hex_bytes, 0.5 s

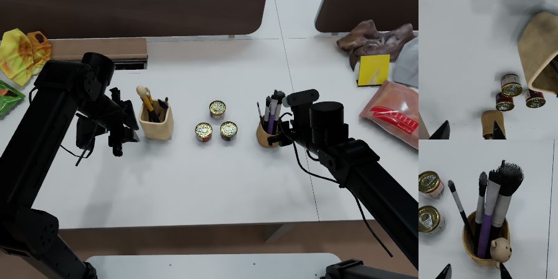R 198 683 391, -27 67 69, 96 9 28, 34. L -179 646 345, 34 94 5, -16 1 99, 31. Camera 849, 0 89 45, 100 0 0

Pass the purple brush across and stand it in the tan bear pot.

7B68065988007F08166E8800800800800800800A32
